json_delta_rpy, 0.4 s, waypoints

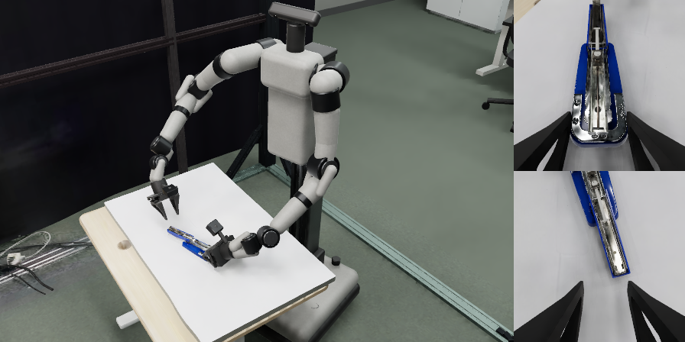R 439 -228 65, 11 53 -84, 97 -25 -4, 44. L 460 -21 17, 0 -82 -57, -100 1 -1, 56. Base. Camera 1397 919 1255, -65 -51 -56, -62 78 0

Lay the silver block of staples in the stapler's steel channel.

{"right": {"position": {"x": -34.8, "y": -79.8, "z": -19.8}, "rotation": {"roll": -11.0, "pitch": 1.9, "yaw": -20.9}, "grip": 0.51}, "left": {"position": {"x": 0.1, "y": 0.0, "z": 0.0}, "grip": 0.17}, "base": {"forward": -0.1, "left": -0.1, "turn_left": 0.0}}
